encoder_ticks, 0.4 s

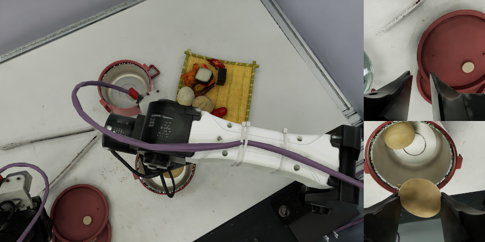R joints 49 114 111 -85 8 60, 236 -21 159, 14 -5 -99, -19 -98 2, 48. L joints 2 75 48 -39 9 17, 263 300 81, 40 -13 -90, -30 -96 1, 24. Camera 158 2 775, 23 -14 -96, -48 -88 1
2608,3345,3313,1082,2137,2731,48,2073,2899,2590,1600,2151,2241,24

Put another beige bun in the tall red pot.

2630,3375,3353,1062,2114,2739,41,2073,2899,2590,1600,2151,2241,24
